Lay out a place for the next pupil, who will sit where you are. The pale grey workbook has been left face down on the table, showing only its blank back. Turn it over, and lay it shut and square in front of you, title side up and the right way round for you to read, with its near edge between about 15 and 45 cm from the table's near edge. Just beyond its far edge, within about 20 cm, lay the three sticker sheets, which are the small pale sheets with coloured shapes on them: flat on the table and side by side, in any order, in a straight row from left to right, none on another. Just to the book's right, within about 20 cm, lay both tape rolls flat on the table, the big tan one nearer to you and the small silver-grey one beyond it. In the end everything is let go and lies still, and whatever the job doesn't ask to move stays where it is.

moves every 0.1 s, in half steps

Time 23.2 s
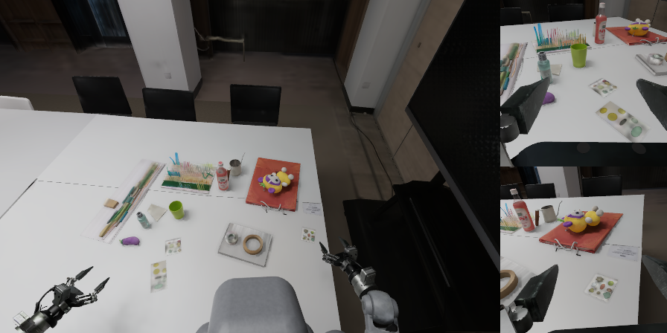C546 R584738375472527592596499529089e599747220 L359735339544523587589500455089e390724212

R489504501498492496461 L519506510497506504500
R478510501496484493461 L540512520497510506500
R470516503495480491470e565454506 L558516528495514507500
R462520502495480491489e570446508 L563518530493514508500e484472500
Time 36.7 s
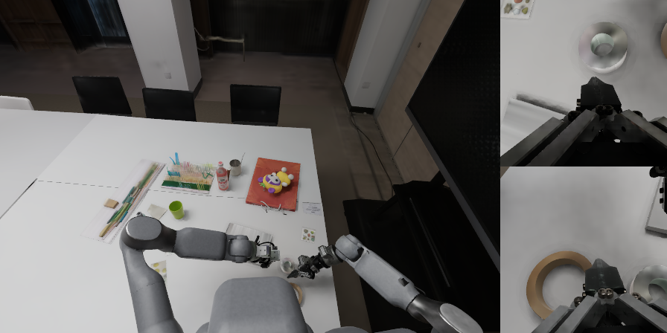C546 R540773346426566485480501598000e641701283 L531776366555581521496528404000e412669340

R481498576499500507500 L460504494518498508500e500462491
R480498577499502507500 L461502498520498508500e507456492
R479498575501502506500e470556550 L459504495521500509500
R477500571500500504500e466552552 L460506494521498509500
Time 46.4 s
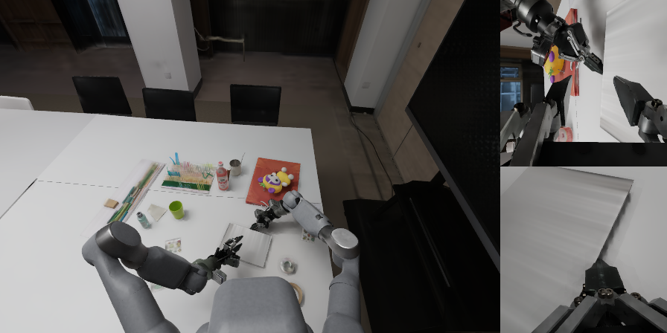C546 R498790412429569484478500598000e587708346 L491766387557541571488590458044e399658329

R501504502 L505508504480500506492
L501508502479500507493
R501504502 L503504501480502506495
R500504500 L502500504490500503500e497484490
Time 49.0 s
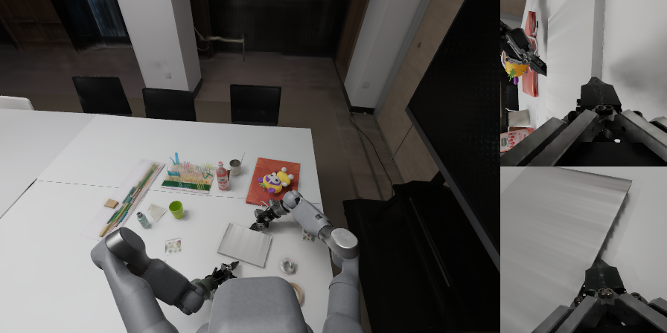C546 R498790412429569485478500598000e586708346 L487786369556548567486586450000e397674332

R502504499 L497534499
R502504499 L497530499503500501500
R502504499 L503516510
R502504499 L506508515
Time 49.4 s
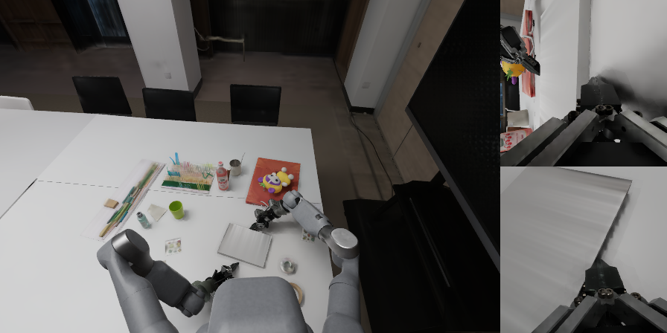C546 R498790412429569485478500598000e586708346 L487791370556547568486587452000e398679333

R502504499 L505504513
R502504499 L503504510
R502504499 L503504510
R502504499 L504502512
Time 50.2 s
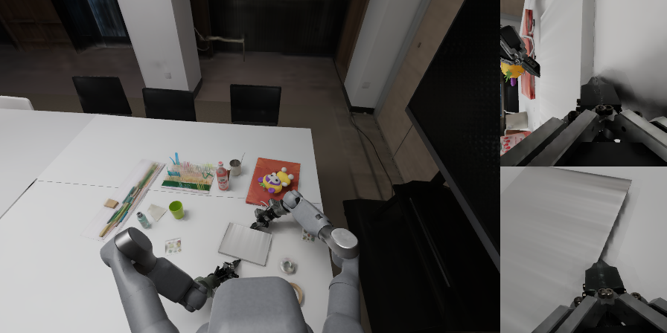C546 R498790413429569486479499598000e586708346 L489791374557547568486586451000e400678335

R502504495 L497502506
R501504493 L497502506
R501504493 L497502506
R501504493 L494500506
R501504493 L494500506
R501504493 L496502505
R501504493 L498500513
R501504493 L498498517
R501504493 L496484518
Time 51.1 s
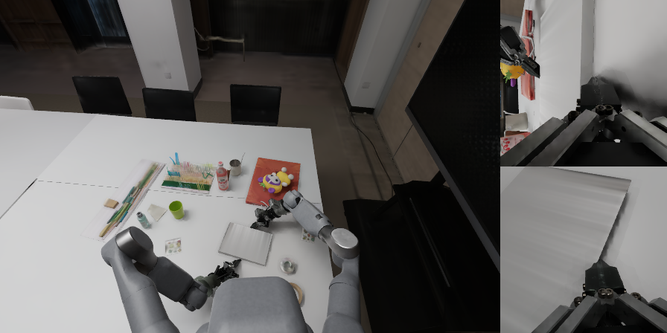C546 R498790413429569486480499598000e586708346 L489791374557548567486586451000e401677335

R500504491 L493468517
R499504489 L492456511502498499516
R499504489 L497452506504498498516
R499504489 L500448509510498497522
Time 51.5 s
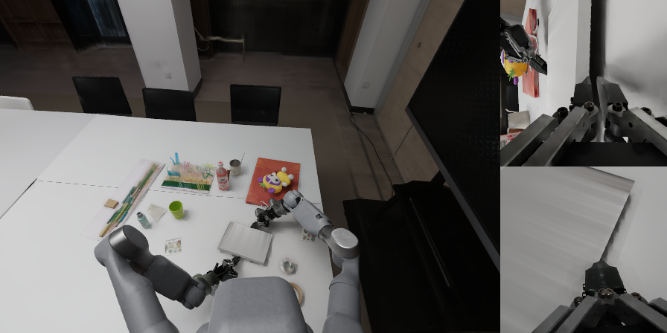C546 R498790414429569486480499598000e587708346 L488785374556549567486586450012e399672333

R496504488 L502444517516500496515
R496504488 L502458517513500495509
R495504487 L500478516506498499505
R494504485 L499488514
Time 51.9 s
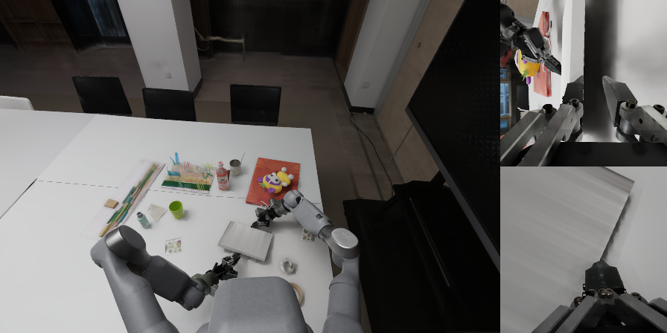C546 R499790414429569487480498598000e587708346 L488781375557545569487588454022e398670332

R493504483 L500488513
R493504483 L500488513
R493504483 L500488513
R493504483 L500488513
R493504483 L500488513
R493504483 L504468520520500494500
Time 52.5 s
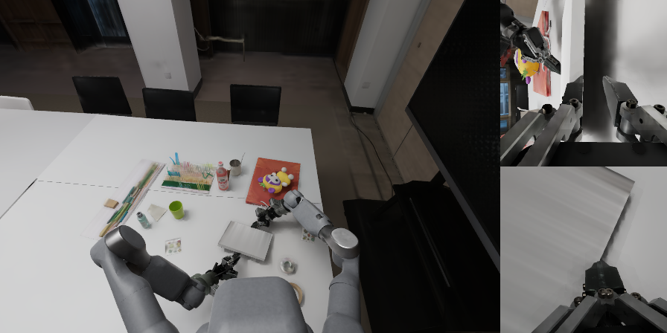C546 R499790414429569487481498598000e587708346 L489780375557543570487589456022e398671332

R493504483 L507450530535500488500
R493504483 L504448537539498488500
R492504481 L501454540538496491500
R491504480 L500462538538498491500
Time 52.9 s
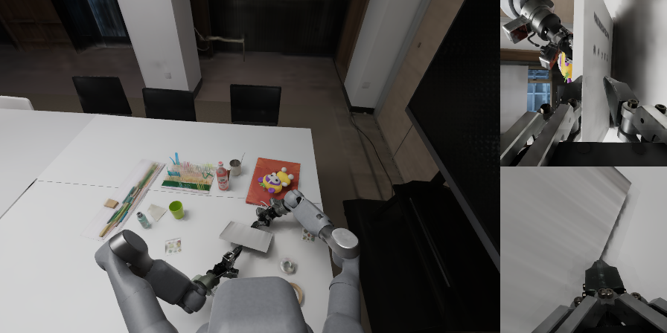C546 R499790415429570488481498598000e587708346 L491768381560517578495598482024e397679333

R490504478497496499500 L500470534537498489500
R490504478497496499500 L497482524520498496500
R491504480497494499500 L499492514
R492504481496494500500 L498476508498498501530e480482484
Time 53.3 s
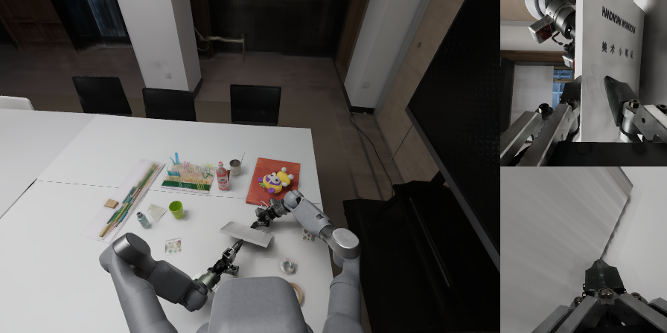C546 R499790414429570487481499598000e587708346 L491763385560505580499600495028e397684333

R493504483496496500500 L497462504498498501530e473474476
R493504488 L498460505500500500524
R497504495 L506470506501502497509
R500504496 L506488508486500503500
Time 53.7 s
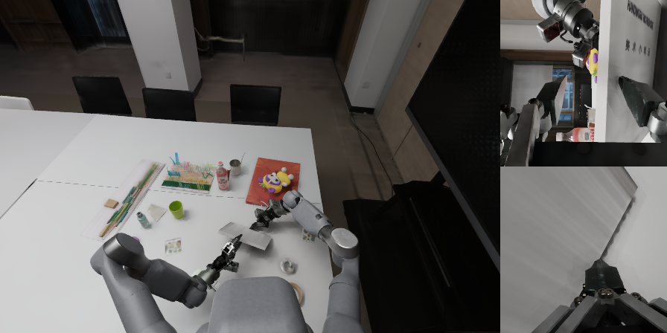C546 R498790413429569485479500598000e586708346 L491759387559508580498600492056e394679330

R500504496 L506502508469500510500
R500504496 L506504508466502509494
R500504496 L506514506466502509494
R500504496 L503524505467500511487
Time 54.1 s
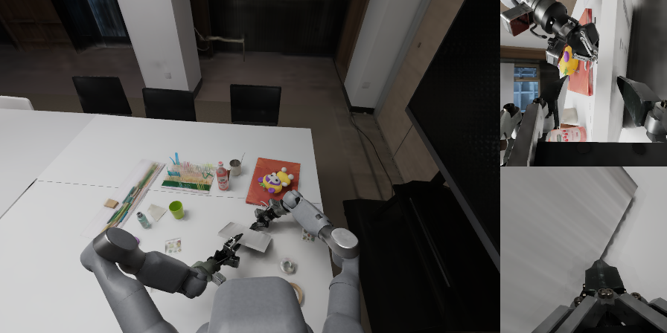C546 R498790413429569485479500598000e587708346 L491763388558532575491594467051e395666328

R500504496 L506516506472500508490
R500504496 L507510505480500504493
R500504496 L505508502480502506492
R500504496 L502508499479502507493
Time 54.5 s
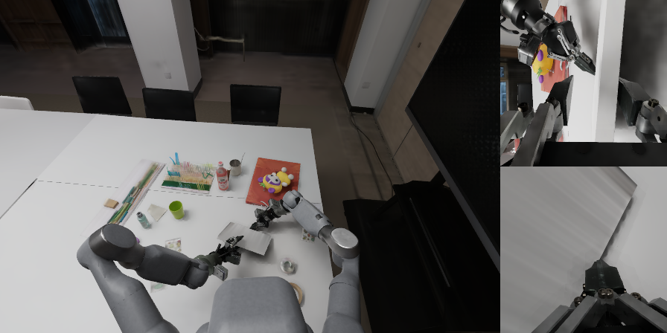C546 R498790413429569485479500598000e587708346 L491768388556548568486586450040e397658326

R500504496 L501504502480500506495
R500504496 L504500503488500504500
R500504496 L504498503496502500463
R500504496 L502502499496500500463
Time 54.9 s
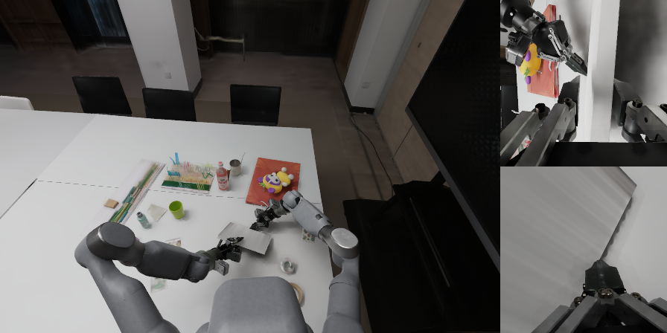C546 R498790413429569485479499598000e587708346 L492769388555555563484581443021e398655326

R500504496 L499504498498500501473
R500504496 L502502499500500500487
R500504496 L502502499502500499487
R499504494 L502500499502500499487
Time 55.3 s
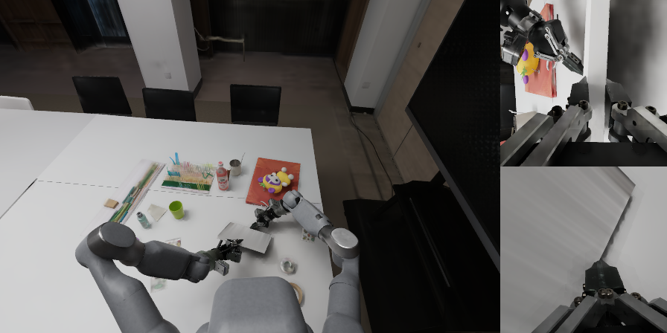C546 R498790413429569486479499598000e586708346 L492770387554556563484580443014e398655326

R499504494
R500504496
R500504496
R499504494
R499504494
R500504496
R513486507 L502478499499502498490
R526466520 L501458497499504494490
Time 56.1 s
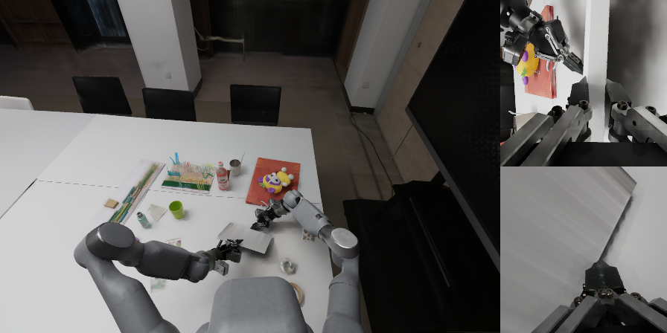C546 R499790412430570484478501598000e587707346 L492768387556555562484580443014e397653324

R539456531501504497500 L503434496498508488490
R542450536504508498500 L500426491496512484490
R542456528504508498500 L501424493496514484490
R543464518501508497540 L500428484496512484490
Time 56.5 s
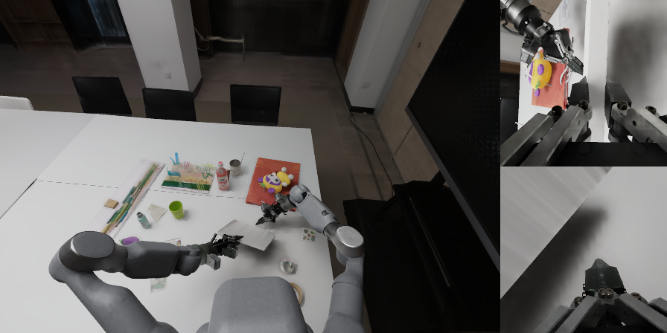C546 R508783417431572487483501598003e590703345 L493754384567551555488580441014e390648313

R545470512501508497540 L500430475495514482490e450498432
R546474510501508497540 L501432468493514483490e450504432
R550480505501510497540 L503440460491514482490
R553482501503510496540 L508442451489518479490
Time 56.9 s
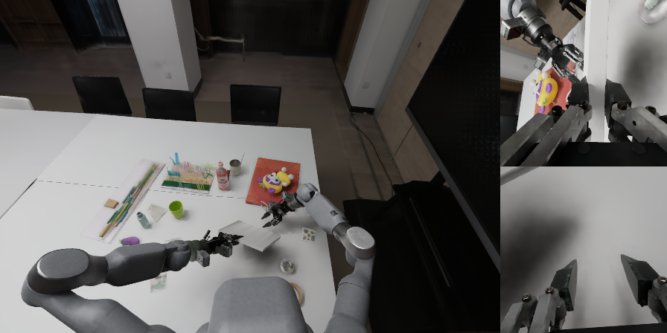C546 R517781417433574491489502599057e598700342 L494742376578545543491577437014e382648301

R546484501503506496539 L505462459492514484490
R548486497501508497524 L502470465489514483490
R556488495500510496511 L503472455482520480490
R569490493502512495500 L500482475454496473490e485518485
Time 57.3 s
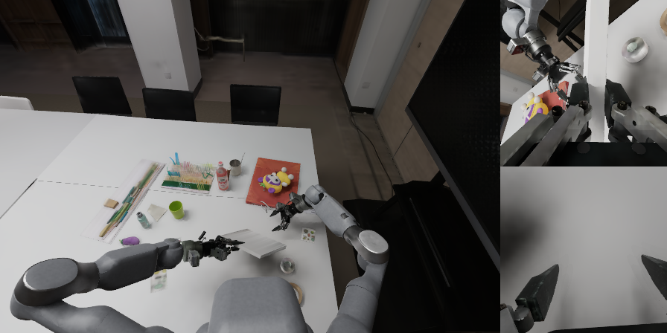C546 R528780416436576495495502600088e606698337 L495737367588538529495568427014e378650296

R569488493502512495500 L496492500426470472490e491512491
R568488491502512495500 L500496500417464472490
R569490493502512495500 L503494496417466472490
R568490491502512495500 L503496496416466470490
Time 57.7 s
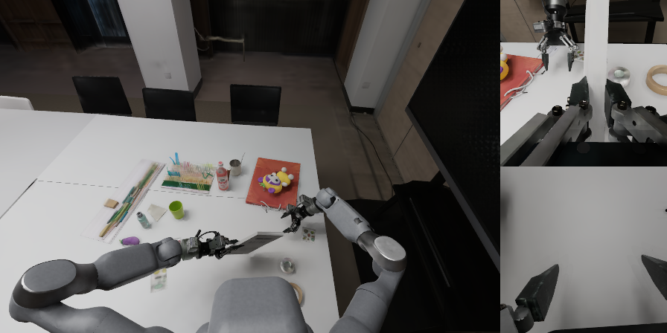C546 R542780413439579500503502600088e615695330 L494736367588538530528511405014e377651295

R567490494502512495500 L503496496416466470490e487524493
R567488494500512496500 L503496496416466470490e481530490
R567488494500512496500 L505492497415466468490
R569490493502512495500e535500459 L507502478438476481490
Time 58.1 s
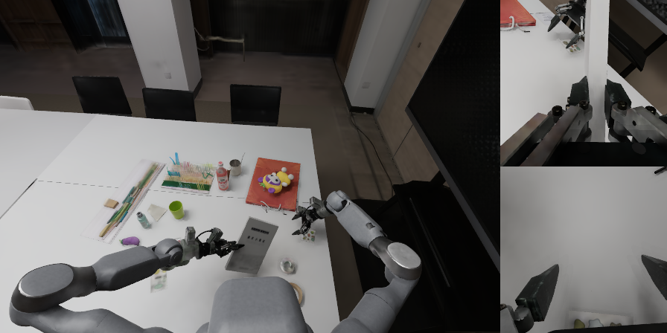C546 R556781411443582505511502599088e622693324 L494737366587539530547451427014e375655293

R569490493502512495500e534502457 L507512458460486492490
R563490491501512497500 L510522442466488496490
R565492490503512496500 L513530439466486496490
R566498492502512495500 L512540442464486496490
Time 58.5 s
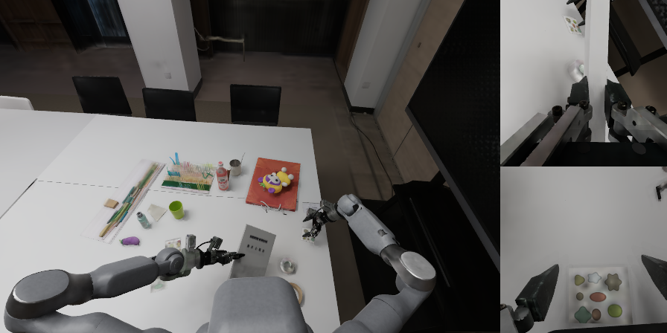C546 R569781408447585509519501598088e628693316 L495743357585545529553433448014e373656291

R566502492502512495500 L510546447464486496490
R548512497502512495500 L507554458465484498490e495522512
R533518498502512495500 L508558464465484498490e498524522
R512512498499506498500 L510558472466484496490
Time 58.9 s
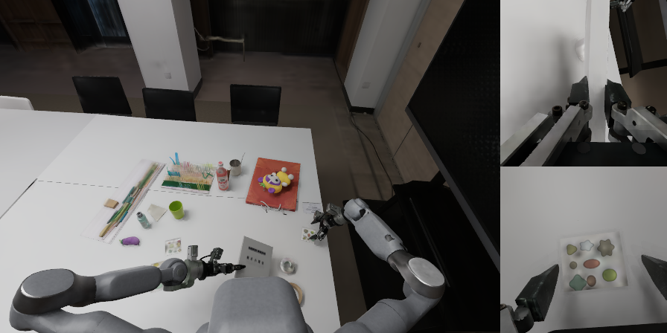C546 R578784407452587513527500596088e631693312 L496755349581551527558423473014e373659294

L508560480466482496490
R500492504 L505560488471484497490
R498492505 L506558494477486499490
R498492505 L505540497486492499490
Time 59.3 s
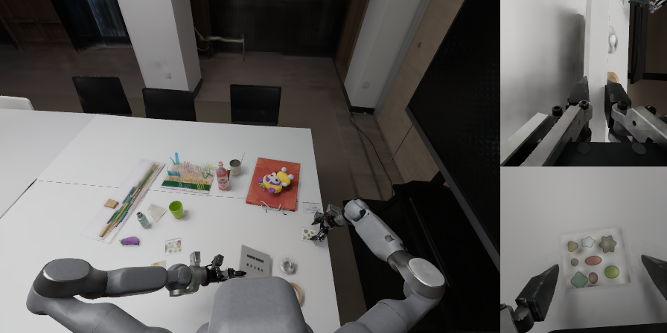C546 R578785407452587513527500596088e631693311 L496768347579556525559419495014e375663302

R498494505 L505526497
R498494505 L504510500
R497496504 Le496510497
R499496503 L499500498500500500517e494508494
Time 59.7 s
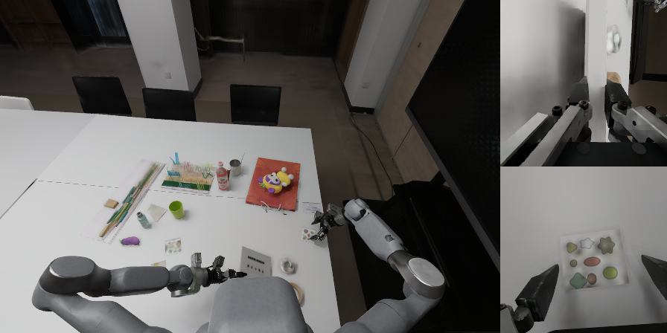C546 R578784407452587513527500596088e631693312 L497770347579556525558419496014e376665304

L499500498500500500517
L504494498499500498540
L505488497499500498532
L495502498501500497521
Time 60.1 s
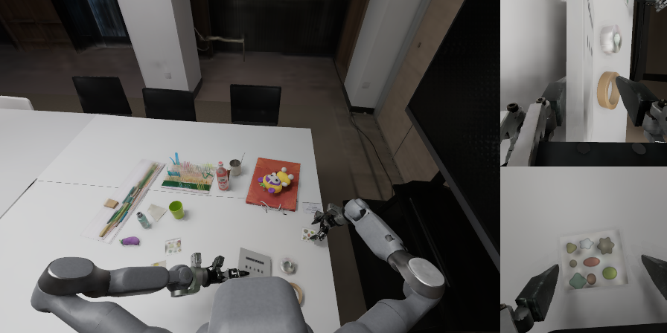C546 R578784407452587513527500596088e631693312 L497769347579556525558419496052e375665303

L482516500502500499507
L474534502
L477538503
L477546503
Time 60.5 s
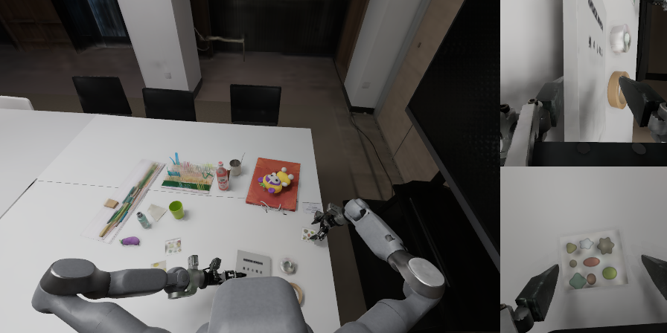C546 R578784407452587513527500596088e631693312 L492776347579556525558419495056e375668304

L477550503
L480546501
L485540501
L480520501
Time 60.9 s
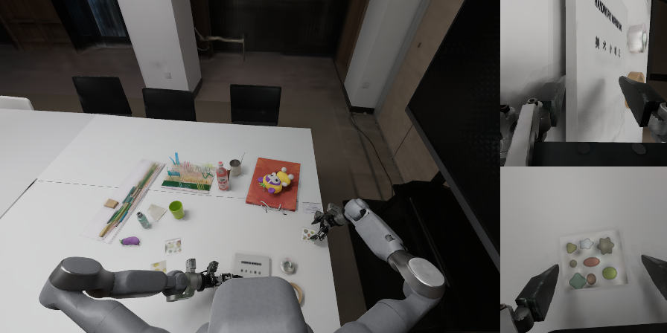C546 R578784407452587513527500596088e631693312 L489784347579556525559419496056e375671306

L476506502
L471496504
L467496506e481502465
L465478507e476496447
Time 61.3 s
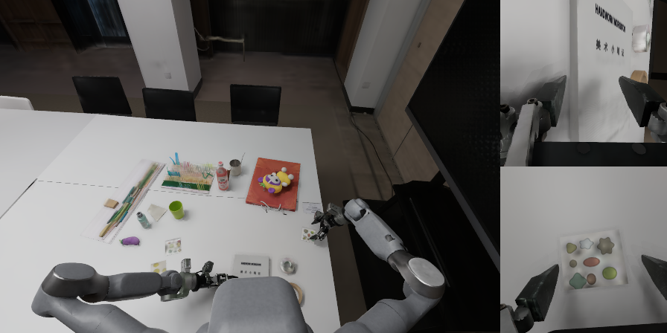C546 R578784407452587513527500596088e631693312 L483784347579556525559419496056e373671301

L465462507
L479470507
L490472503
L495470498
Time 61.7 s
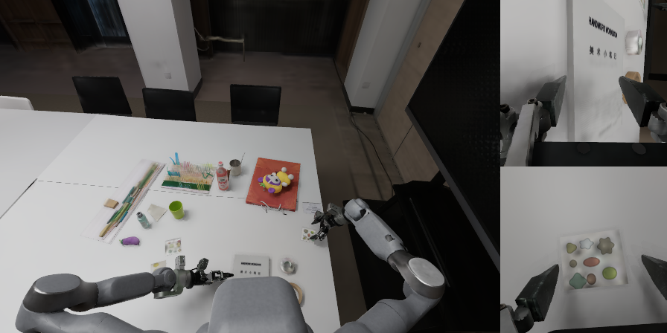C546 R578784407452587513527500596088e631693312 L479778349579556525559419496056e370669292

L496466500
L496474500
L497478499
L497482499
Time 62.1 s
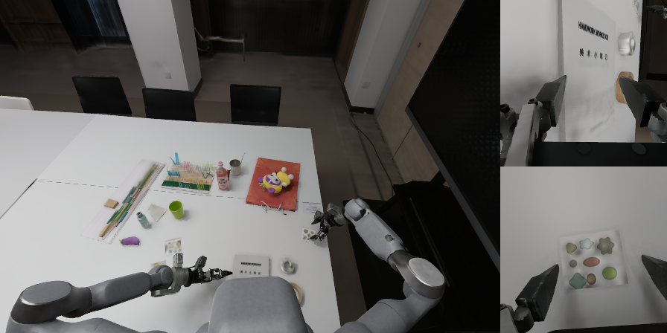C546 R578784407452587513527500596088e631693312 L478773349579556525559419495056e368668287

L499484498
L497484499
L497484499
L500486500
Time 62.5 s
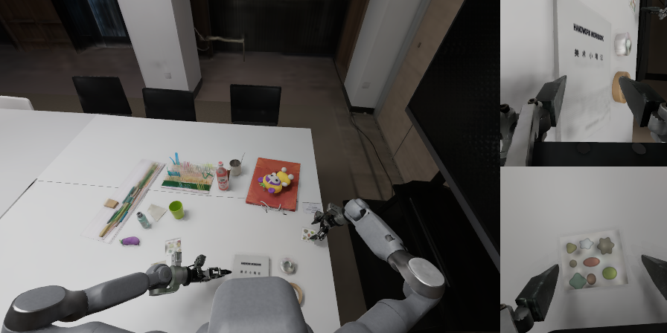C546 R578784407452587513527500596088e631693312 L477770349579556525559419495056e367667284

L502492499
hold
hold
hold
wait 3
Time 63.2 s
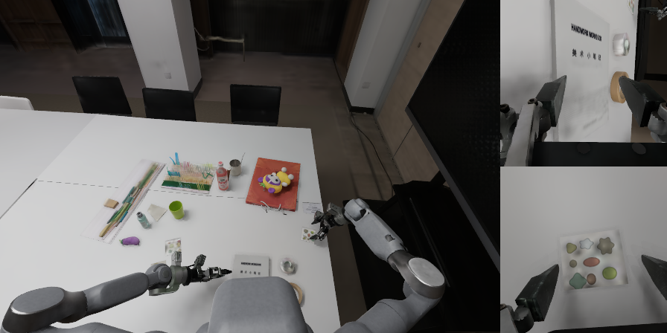C546 R578784407452587513527500596088e631693312 L477769349579556525558419495056e367667282

L477504503498496510478
L454508504499492519478
L441504509501492522483
L437506509499492523494
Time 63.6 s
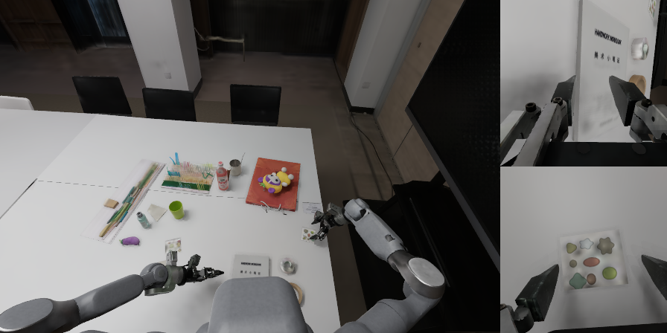C546 R578784407452587513527500596088e631693312 L467772349570566528569428500035e366667275

L433506511499492523500
L432506509501492522500
L430506510501492522500
L430508508499492523500
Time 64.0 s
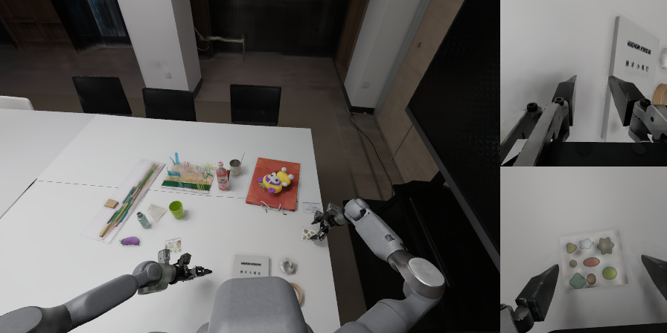C546 R578784407452587513527500596088e631693312 L453773351556577531580440505035e367661270

L428508509500492525500
L428508509500492525500
L430508508499492523500
L430510508499490523500
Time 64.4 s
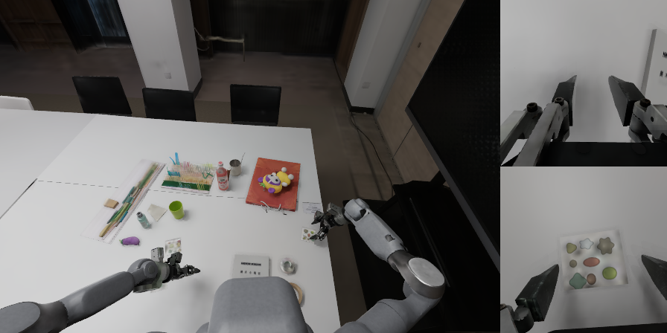C546 R578784407452587513527500596088e631693312 L439776352540585533588454511035e370652270

L428510509499490523500
L430510508499492523500
L428508509500492525500
L426508510500492525500
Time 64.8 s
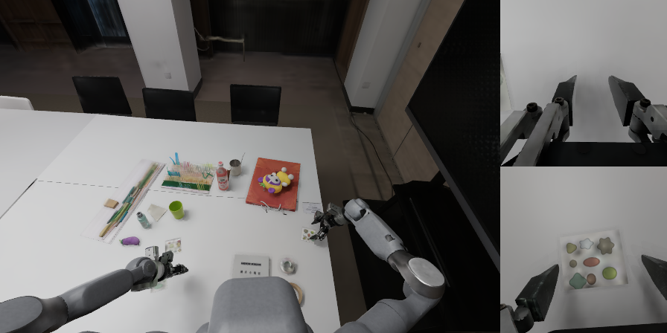C546 R578784407452587513527500596088e631693312 L425778354523591534594470516035e373646272

L427510507499492523500
L429512506499490523500
L455508506499494514500
L466506504498496513500
